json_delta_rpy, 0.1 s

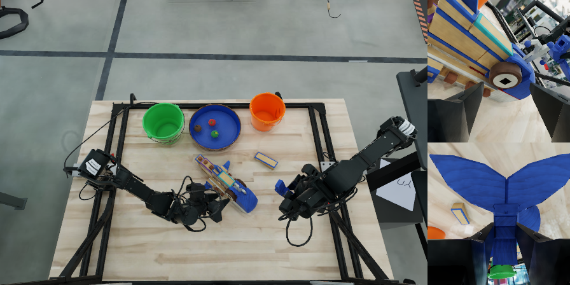R -84 -229 171, 19 36 -91, -80 60 7, 26. L -84 -10 94, 38 -85 -36, -50 -51 70, 59. Camera -297 9 1021, 43 1 -90, -1 -100 -2

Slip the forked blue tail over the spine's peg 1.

{"right": {"position": {"x": 0.7, "y": 5.9, "z": 2.2}, "rotation": {"roll": 0.9, "pitch": 1.5, "yaw": -4.2}, "grip": 0.15}, "left": {"grip": 0.73}}
